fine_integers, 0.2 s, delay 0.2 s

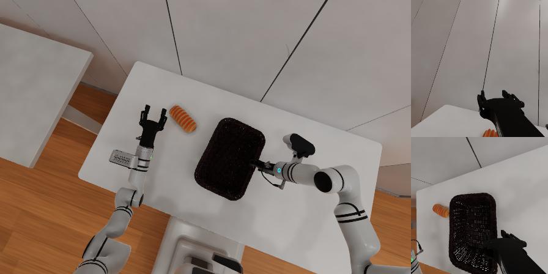R 426 -59 101, 7 36 -93, -9 -93 -36, 41. L 481 362 182, 98 8 19, 4 -98 21, 62. Camera 286 100 889, 22 8 -97, 34 -94 0
42605,-5905,10098,-27654,1446,-715,4091,48126,36162,18200,19136,2836,23497,6200

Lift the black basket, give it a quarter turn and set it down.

42643,-4638,7323,-27644,1436,-722,0,48126,36162,18200,19136,2836,23497,6200
